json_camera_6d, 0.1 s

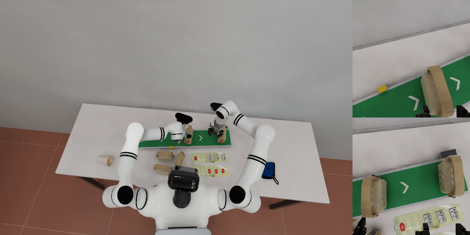R 232 107 1247, 4 43 90, 98 17 -12, 45. L 57 110 1316, 16 10 98, 93 32 -19, 46. Camera 1398, -2 -49 -87
{"right": {"position": [0.232, 0.107, 1.247], "rotation": [0.209, -0.884, 0.418, 0.977, 0.173, -0.122], "gripper": 0.045}, "left": {"position": [0.057, 0.110, 1.316], "rotation": [0.337, -0.940, 0.043, 0.928, 0.324, -0.186], "gripper": 0.046}}

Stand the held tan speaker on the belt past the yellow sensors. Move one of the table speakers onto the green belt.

{"right": {"position": [0.231, 0.107, 1.247], "rotation": [0.209, -0.884, 0.418, 0.977, 0.173, -0.123], "gripper": 0.046}, "left": {"position": [0.027, 0.123, 1.308], "rotation": [0.454, -0.890, 0.044, 0.871, 0.432, -0.235], "gripper": 0.046}}
